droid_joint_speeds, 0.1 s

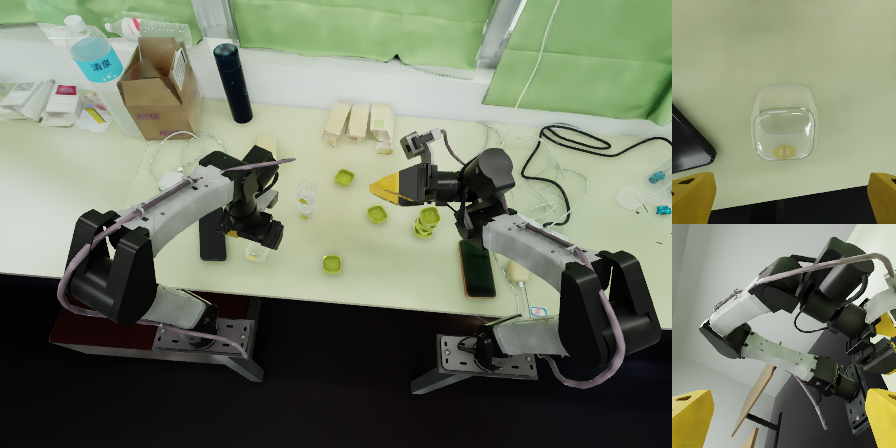R joints 23 79 39 52 -73 74, 226 -39 293, -11 99 7, 47 12 -88, 79. L joints -23 80 56 -66 1 -9, 203 221 86, -1 0 -100, -25 -97 0, 77. Camera -161 25 852, 48 1 -88, 7 -100 2

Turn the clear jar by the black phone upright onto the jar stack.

[0.00, 0.00, 0.00, 0.00, 0.00, 0.00, 0.16, 0.02, -0.01, -0.04, 0.02, 0.00, 0.02, 0.19]
